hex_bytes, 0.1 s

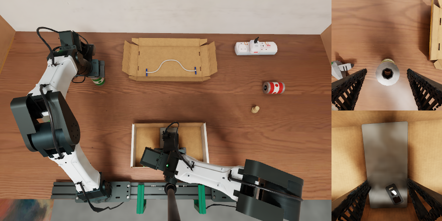R 26 772 80, -1 95 32, 100 1 3, 78. L -305 702 420, -3 92 40, 100 2 1, 89. Camera 790, 1 95 32, 100 -1 0

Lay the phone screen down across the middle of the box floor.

801804804800800800516800800800800800800119
